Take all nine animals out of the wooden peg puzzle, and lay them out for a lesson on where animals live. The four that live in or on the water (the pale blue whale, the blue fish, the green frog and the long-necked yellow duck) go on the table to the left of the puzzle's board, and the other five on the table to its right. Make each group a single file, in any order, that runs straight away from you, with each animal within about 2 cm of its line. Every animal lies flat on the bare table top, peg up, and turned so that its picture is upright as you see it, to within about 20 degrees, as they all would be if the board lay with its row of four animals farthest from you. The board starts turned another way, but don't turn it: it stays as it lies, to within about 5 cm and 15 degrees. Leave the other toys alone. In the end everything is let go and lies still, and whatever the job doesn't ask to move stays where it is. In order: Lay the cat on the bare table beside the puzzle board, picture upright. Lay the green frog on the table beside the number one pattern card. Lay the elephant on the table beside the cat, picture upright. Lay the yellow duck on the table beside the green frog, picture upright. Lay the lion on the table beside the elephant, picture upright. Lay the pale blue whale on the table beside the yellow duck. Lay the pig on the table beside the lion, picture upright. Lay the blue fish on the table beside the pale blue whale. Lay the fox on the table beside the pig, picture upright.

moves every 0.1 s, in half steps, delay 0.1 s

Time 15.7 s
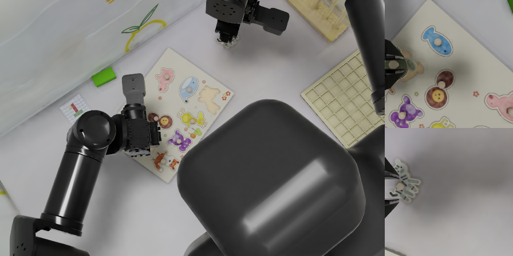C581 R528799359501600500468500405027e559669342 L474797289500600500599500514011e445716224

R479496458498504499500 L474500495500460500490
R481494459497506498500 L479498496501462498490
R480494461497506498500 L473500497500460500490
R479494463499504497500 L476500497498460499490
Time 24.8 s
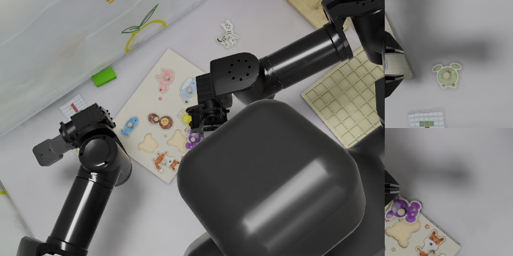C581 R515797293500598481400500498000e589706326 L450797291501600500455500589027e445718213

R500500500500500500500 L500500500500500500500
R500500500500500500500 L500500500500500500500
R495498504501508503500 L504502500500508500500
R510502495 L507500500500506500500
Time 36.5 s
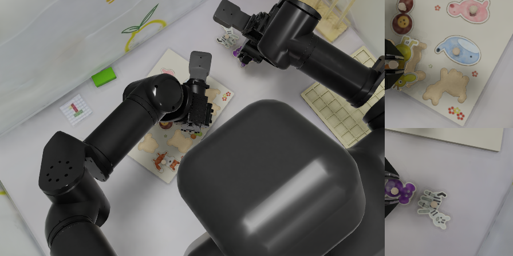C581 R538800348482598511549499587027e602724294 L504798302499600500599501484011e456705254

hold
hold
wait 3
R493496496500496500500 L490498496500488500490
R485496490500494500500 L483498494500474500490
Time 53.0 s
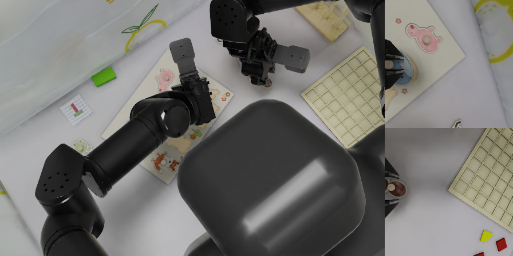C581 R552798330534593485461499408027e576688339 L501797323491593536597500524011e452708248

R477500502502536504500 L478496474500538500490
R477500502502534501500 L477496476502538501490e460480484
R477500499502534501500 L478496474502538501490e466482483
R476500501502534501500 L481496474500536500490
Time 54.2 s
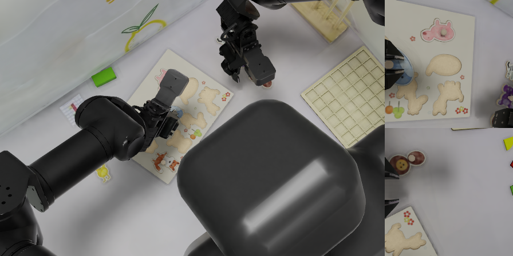C581 R535796330512595471408499460027e585689338 L489795306521593531582500443011e432691243

R476500497500534500500 L479498470500538500490
R475500498502534501500 L480498473500538500490
R476502497503532499500 L479500470499536502490
R476502497503532499500 L478500472500536500490
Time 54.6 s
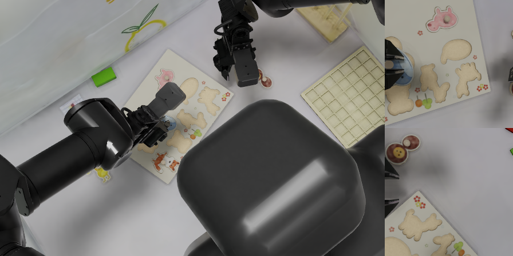C581 R530796331504595470401499484027e589690337 L485795300529593524563500423011e429685242

R476500497500534500500e522516488 L479500470500538500490
R478502498500534500500e522516488 L478500472499538502490
R475502494502534501500 L479500470500538500490e489488488
R475502494502534501500 L478500472500536500490e488490485
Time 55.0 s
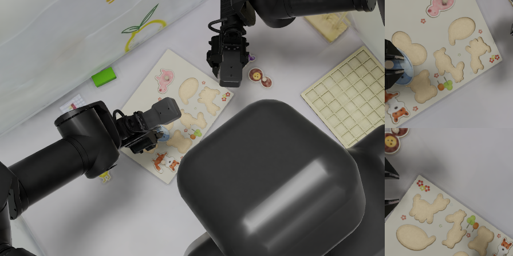C581 R525796331498596471400500506027e593692336 L482795295534593516542500409011e426681242

R474502495500534500500 L477502469500534500490
R476502497501532498500 L480500473500536500490
R473500497503532499500 L473502471499536502490
R473500494502534501500 L475502472499538502490
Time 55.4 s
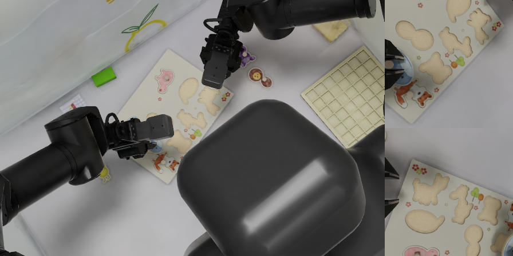C581 R520796332491596474405500530027e595693334 L478795289537593507516500401011e424678240

R473502494500534500500 L477502473499538502490
R473502494501532498500 L477502473500538500490
R471502493501532498500 L475502472500536500490e498500496
R471502493500532500500 L475504472499536502490e499502497
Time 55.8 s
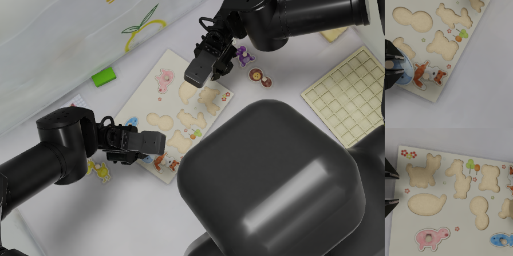C581 R513796332485597479417499556027e594696333 L473795283537593495484501401011e424676241

R473502494500534500500e492528483 L480504473500536500490
R473502494501534498500e490530482 L481504471500538500490
R472504492500534500500 L476504470499538502490
R471502493500532500500 L475504472499538502490
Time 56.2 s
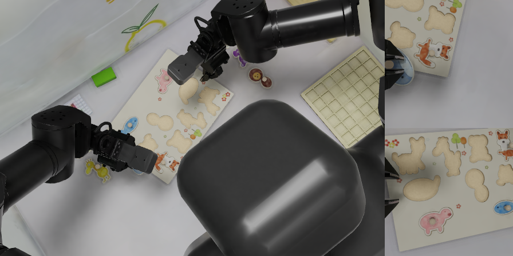C581 R508796332481597484434499575027e592701330 L469796277534593485458501409011e425676242

R472502496501532498500 L475504472500536500490
R470502495501534498500 L477506473500536500490
R473504494498534499500 L477506473499538502490
R473504494498532499500 L478506474499538502490
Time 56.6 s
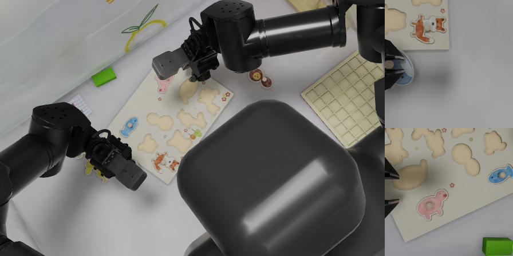C581 R502796333479597490454499589027e587706327 L464796271529593476434501425011e426676244

R473504497499534497500 L478506474500536500490e507508507
R473504494499534497500 L478506474500538500490e506508506
R474506495498534499500 L482510472500536500490
R474506495498534499500 L484510473500536500490
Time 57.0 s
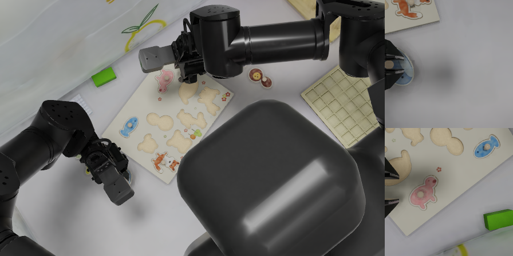C581 R496796333479598496477499597027e581712321 L460798266520593469416501446011e428677247

R477508495499532497500 L482512472497538501490
R475506494498528499500 L483512475498536499490
R485506493498516499500 L491508485500522500490
R487506494498506499500 L493508486499522502490
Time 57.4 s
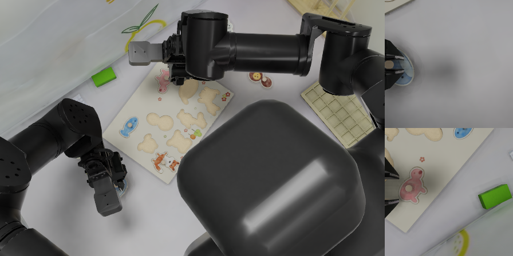C581 R492797333479598501496499600027e574717315 L457800262513593466406501467011e431677250

R487508499 L493510486500530500490e508516503
R487504501 L498508489498522499490e504518498
R490502501 L500508493498512499490
R491502499 L496510495500512500490
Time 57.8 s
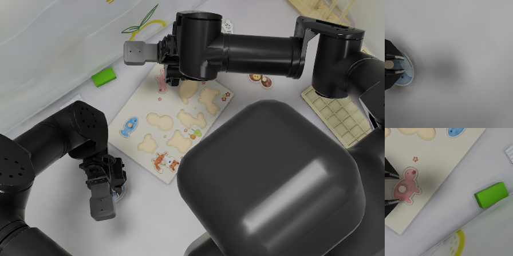C581 R489798333479598500499500600027e571717314 L455801259506593464401500484011e432679251

R489504498 L497512493500512500490
R488504500 L496512491497512501490
R490504501 L496512491497512501490
R493502500 L497508493500508500490e499516490
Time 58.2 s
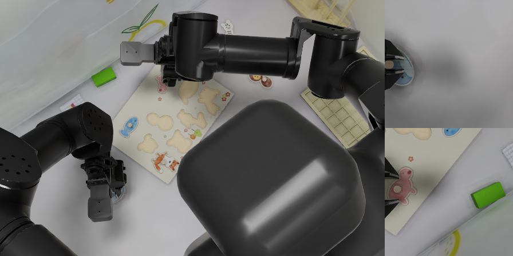C581 R487798333479598500499500600027e569717314 L454803258504593463400500491011e434681252

L500504496e494514487
Re500494507 L504502498
Re500494507
R502502504
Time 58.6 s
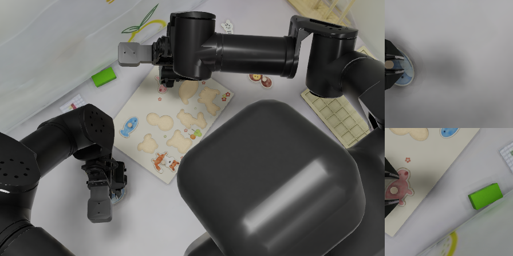C581 R486798333479598500499500600027e568717314 L454804258503593463400501494011e433682250

hold
R500502496
R500502496
hold
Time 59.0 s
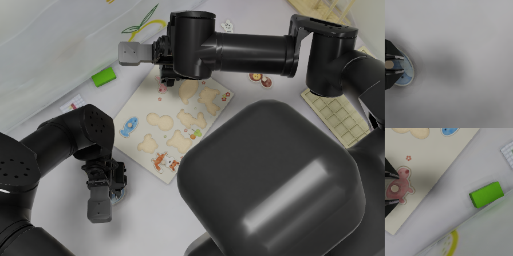C581 R486798333479598500499499600027e568717314 L454804258502593463400500495011e433683250

hold
hold
hold
R499516502 L500504500
R499532502 L500508500
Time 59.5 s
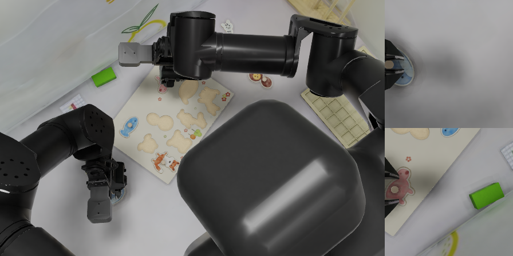C581 R486799333479598500499499600027e568717314 L454804258502593463400500495011e433683250

R501536498 L503508499
R502534494 L503508499
R500526496 L502506501
R500518496 L500504500
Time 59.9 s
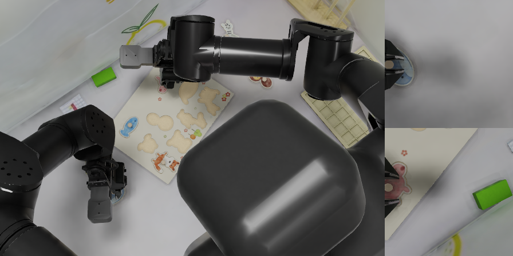C581 R486805333479598501499499600027e567717313 L454806258502593463400500495011e434684250

R501510498500500500473 L501502498500500500517e498512489
R502506497500500500473 L501500498498500499517e496512488
R500502496500500500483 L504500500499498497514
R501500498500500500489e501494510 L503500502500500500505
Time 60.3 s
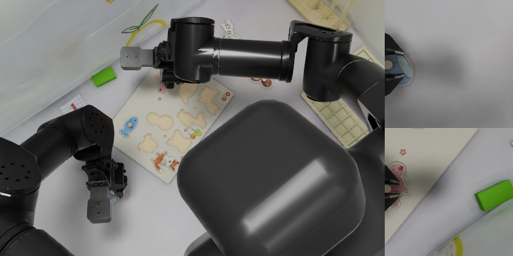C581 R486807333479598501499499600011e566718312 L454806257502593462400500495024e434685249

R501496498500500500489e501492513 L502494501
R501490498498500499489 L502488501
R500478500 L499478502
R500468500 L497470501
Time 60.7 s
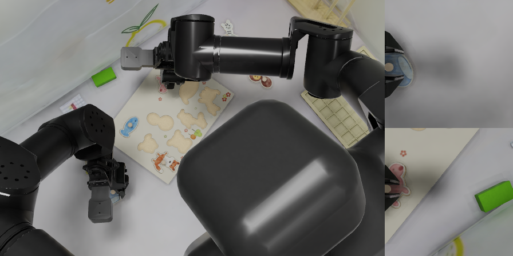C581 R487806332480598500499500600011e567717314 L454805257502593462400500495027e433684249

R496462502 L499464502e477482480
R496460502 L499460502e477482480
R496472502 L502476504
R499488502 L501490503
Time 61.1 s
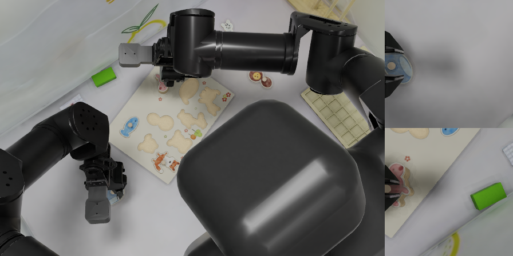C581 R486799333480598500499500600011e568716315 L454798257502593462400500495027e430681247

hold
hold
hold
hold
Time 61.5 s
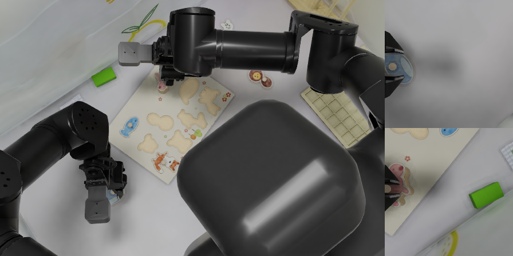C581 R486799333479598500499500600011e568716316 L454798257502593462400500495027e429680246

hold
hold
hold
R508498498500486500490 L501500506503486499500
R517498496500472500490 L502498511504474500500
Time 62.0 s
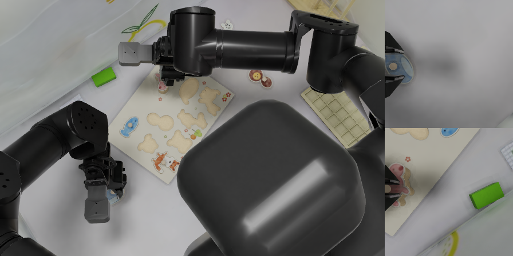C581 R487798332479598499497500600011e569715317 L454797258503593463400500493027e429680245

R530498498503464499490 L504498517506466502500
R537498495503462499490 L508496521507464500500
R540498493503460499490 L508496521506464502500
R540498493503460499490 L508496521504462500500
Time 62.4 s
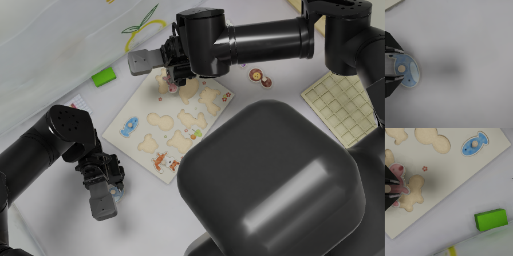C581 R492798331480598494473500596011e575709324 L455797261510594468405500469027e425680240

R540498493501460498490 L508498521504462500500
R540500493500460500490 L505498522505464503500
R542500494500460500490 L510496521505464503500
R545500493501460498490 L510496521505464503500
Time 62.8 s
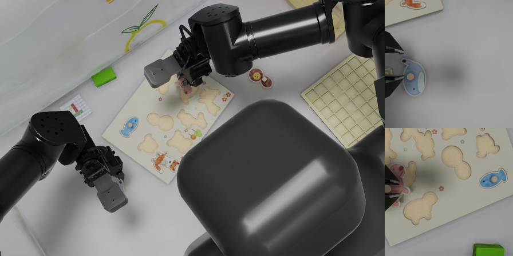C581 R499797329481598490449499586011e582703329 L455796265516595474415500447027e423680235

R540498493501460498490 L509498520505464503500
R540498493501460498490 L510498521505462503500e490514463
R540500493500460500490 L510498521503462502500e492516464
R543500492500460500490 L512498522504462500500
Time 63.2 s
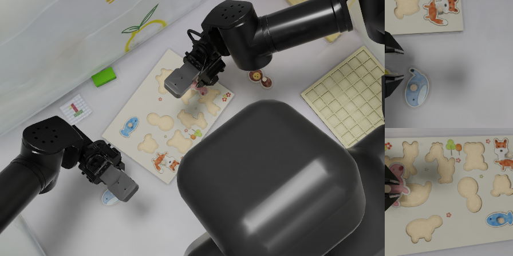C581 R508797327486598485424499565011e588697334 L456796270519597484436499424027e420681228

R542502494501462498490 L509498523503464502500
R540500493501462498490 L509498520502464504500
R540500493500462500490 L510498521502464504500
R544502495501462498490 L511498519502464504500
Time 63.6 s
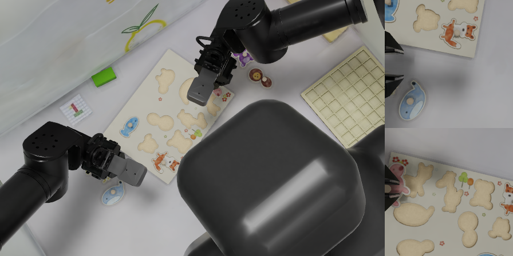C581 R516796325490598481409499541011e592692336 L457796275520598491459500409027e419683223

R544502495501462498490 L510498521502464504500
R542502494500460500490 L512498522502464504500
R544502495501460498490 L509500523501462506500
R544504495499462497490e513496499 L510500521501464506500
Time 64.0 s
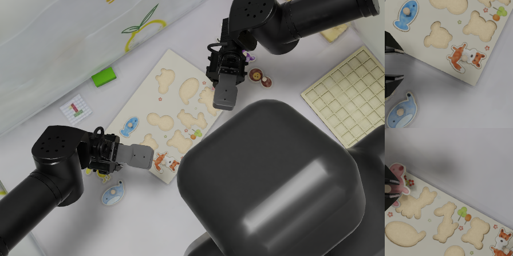C581 R524796323496598480401498513011e595689337 L458795279517599497486500401027e420686221

R542504494499462497490e511498498 L514498523502464504500e510528495
R542504494501464498490 L514498523501464503500e514530497
R543504492500462500490 L514500523501464503500
R542504494500460500490 L513500525500464504500
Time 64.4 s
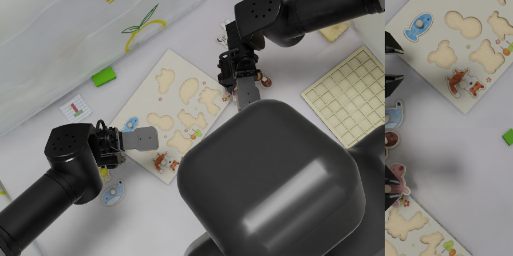C581 R532797321502598480401499484011e597688337 L459795283513599502513500401027e422690221

R541504495501462498490 L512500522500462504500
R539504494501462498490 L511500524500464504500
R541506495500462500490 L512500522498464503500
R541506495498460499490 L510500525500462504500
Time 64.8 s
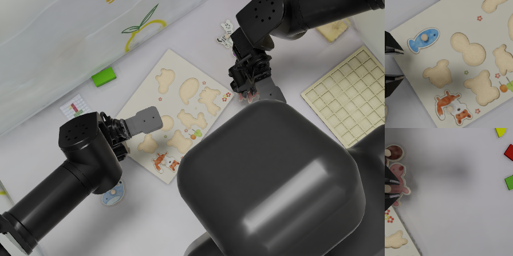C581 R540797320508598481410499457011e597686338 L460796288508600504539500408027e426696224

R542508494499460497490 L508502524498462503500
R538508493501462498490 L509504523498464503500
R537510490500462500490 L507502523498464503500
R537510490500460500490 L510502521496462502500
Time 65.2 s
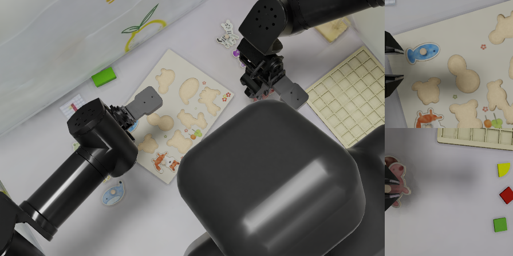C581 R548799319513598484423500436011e596685338 L461796292504600504560501420027e432702227

R534512491501460498490 L509504523496462502500
R530512491498460499490e495510497 L510506521496462502500
R517506492498476499490e500510496 L507504512497476501500
R513508491498478499490 L509504513497480501500
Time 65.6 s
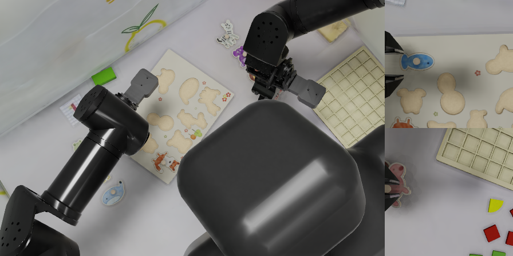C581 R555801318517598489446500416011e595685339 L463797297500600502580501440027e442710232

R518512495500468500490 L502504515496476502500
R513508494500478500490 L507502512497482501500
R508508495498488499490 L503502507498492499500
R507510497498488499490 L503502507
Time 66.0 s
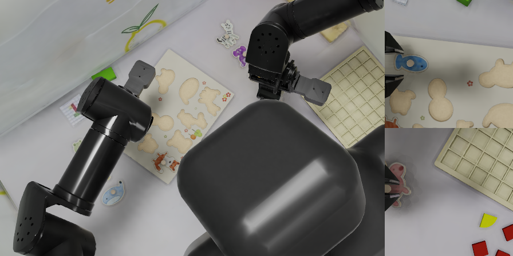C581 R557803317518598491460499408011e593686338 L464797299499600500587501451027e447713235

R508512498501488498490 L502500508
R511512498501488498490 L504500509
R512512496499488497490 L504502509
R512512496499490497490 L504502509
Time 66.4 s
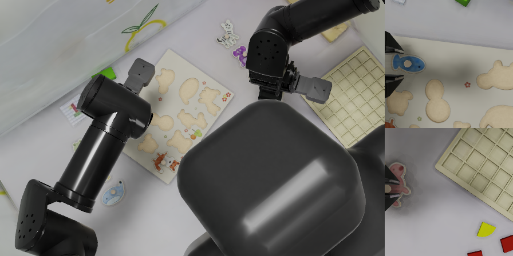C581 R558805317519598493467500405011e592687338 L464798300500600500588500452027e448713236

R508508495500494500490 L500500504
R506504494 L500498504
R505502496
R504502498
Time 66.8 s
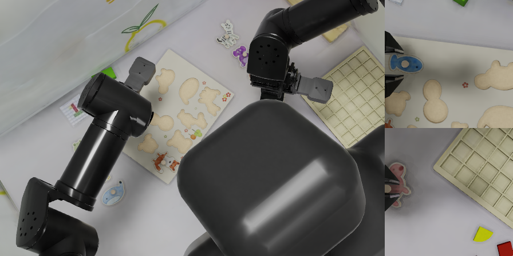C581 R559806317519598494471500404011e591687338 L464798301500600500588500452027e448713237

R504502498
hold
hold
hold
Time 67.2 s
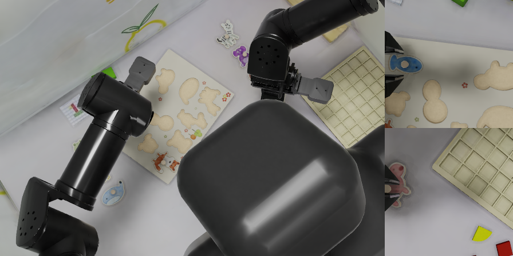C581 R560806316519598494471500404011e591688338 L464798301500600500587500452027e448713237

hold
R500504500 L500516500
R500508500 L498532499502502501500
R500508500 L500536493
R500508500 L501534491
R498506499 L500526496
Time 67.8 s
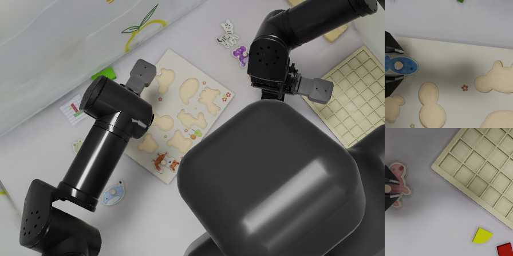C581 R560807317519598494471500404011e591688338 L464803301500600501587501451027e449714237

R499504497 L500518496
R499502497498500499517 L501510498499500502472
R499502497498500499517 L501506498499500502472e497494508
R499500497500500500514 L501502498500500500483e493492507
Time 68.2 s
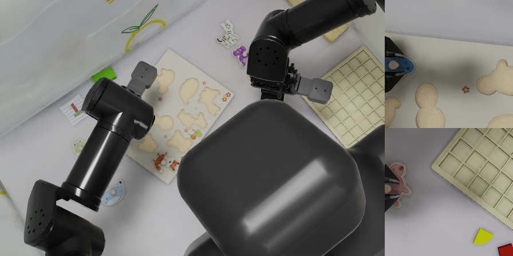C581 R560808317520598494471500404018e590689338 L464806301499600501587501451014e450714237

R501498498500500500505 L498500499498500499489
R500494500 L499496497500500500489
R500488500 L499490497500500500489
R499478502 L499480497
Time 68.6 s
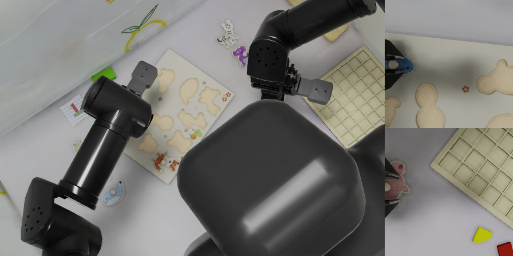C581 R560807316520598493471499404027e591688338 L464805301499600500587501451011e449713238

R498470503 L500470500
R494462506 L501462503
R494460506 L501460503
R494474506 L499476502
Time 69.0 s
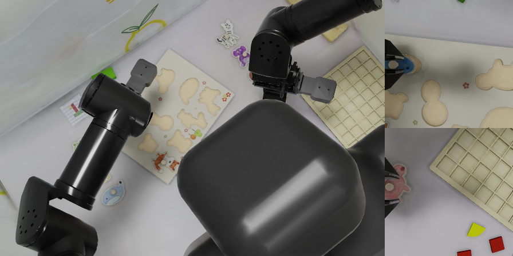C581 R560801316520598493471499404027e593686339 L464800301499600500587501451011e448712237

R495490504 L500492500e490490505
R498498503 Le492492505
R498498503 L493498503
R498498503 L497498501
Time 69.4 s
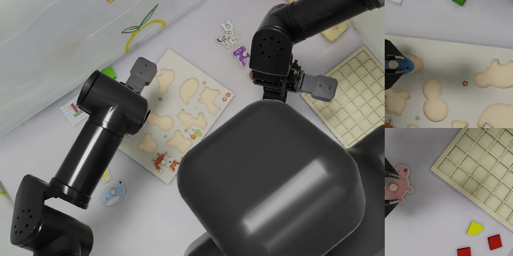C581 R560800316520598493471499404027e594684339 L464798301500600500587500451011e446711238

R498498503
R498498503
hold
hold
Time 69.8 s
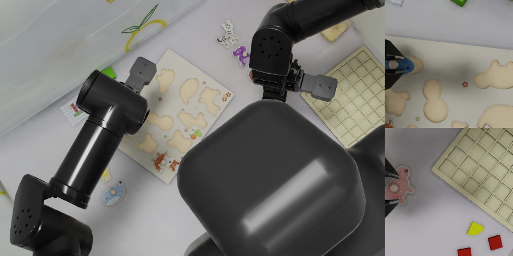C581 R560799316520598494471500404027e594684339 L464798301500600500587501451011e446711238

hold
hold
R492498495 L498500492500486500490
R480498490501498503500 L498498485500472500490
R467496481 L506500475499464497490
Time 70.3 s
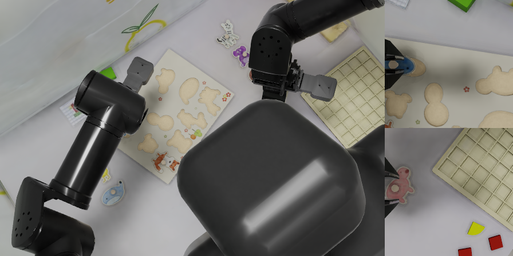C581 R559799316520598494471500404027e593684339 L464797300499600500590501456011e447712237

R462496478501498503500 L492496476500460500490
R460498474500498504500 L489498472500456500490
R461498475 L496502469498458499490
R461498475501498503500 L499504464498458496490
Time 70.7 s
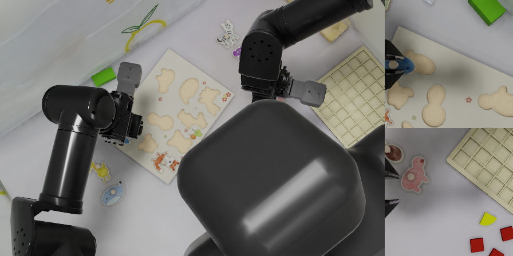C581 R552798312517598495473500404027e589686339 L464796295498600501598502483011e447714232

R460498477502498504500 L501502465499458497490
R461500475500498504500 L504504464499458497490e510524447
R461500472 L507504467499458494490e495512445
R461500475501498503500 L495504463497462501490
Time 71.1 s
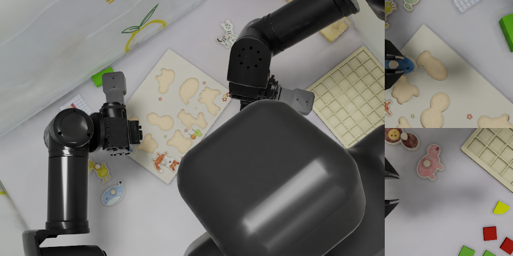C581 R544797308515599496474500403027e584688339 L464796289499600500599501513011e451720222

R460500477 L501504465500462500490
R461500475500498504500 L503504466501460498490
R460500477e479518492 L501502465499460497490e496504440
R463500476501498503500 L501502465498460499490e493500441
